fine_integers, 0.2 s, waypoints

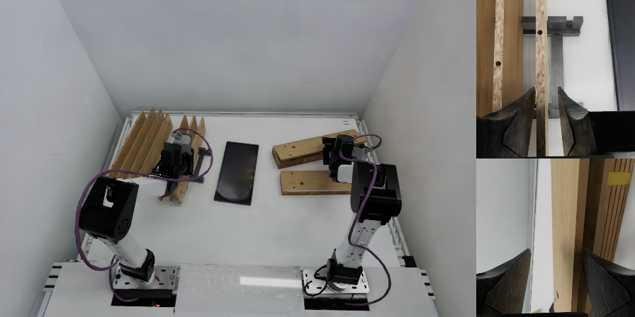R 505 -343 100, 86 -21 -47, -50 -15 -85, 55. L 418 209 92, 85 -14 -50, -16 -99 0, 25. Camera -178 -6 972, 57 2 -82, 2 -100 -1
50485,-34343,9975,-16659,16115,-12070,5549,41772,20867,9187,26416,-2160,15204,2458

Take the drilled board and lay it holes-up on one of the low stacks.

50172,-34429,9188,-16836,16365,-11902,5571,41765,20947,9242,26452,-2152,15109,2350
